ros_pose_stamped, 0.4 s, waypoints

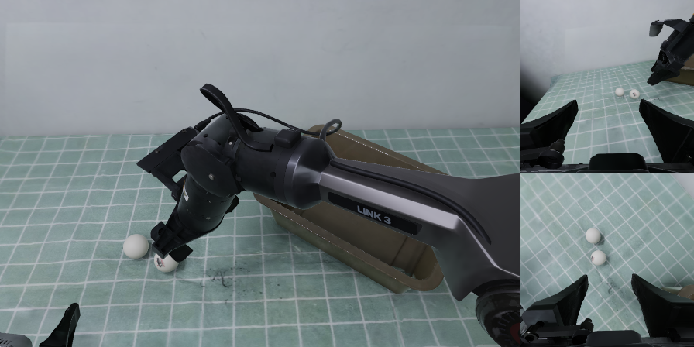R 314 127 108, 23 30 -92, 80 -60 1, 68. L 177 287 155, 95 -4 -31, -8 -99 -11, 100. Camera 10 21 547, 68 1 -73, 0 -100 -2
right_pose: {position: {x: 0.3143, y: 0.1273, z: 0.1076}, orientation: {x: -0.877, y: -0.440, z: -0.175, w: 0.084}}
right_gripper: {position: 0.0683}
left_pose: {position: {x: 0.1768, y: 0.2868, z: 0.1555}, orientation: {x: -0.808, y: 0.066, z: -0.585, w: 0.023}}
left_gripper: {position: 0.1004}

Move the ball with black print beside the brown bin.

right_pose: {position: {x: 0.3015, y: 0.1497, z: 0.0841}, orientation: {x: -0.868, y: -0.464, z: -0.157, w: 0.081}}
right_gripper: {position: 0.0678}
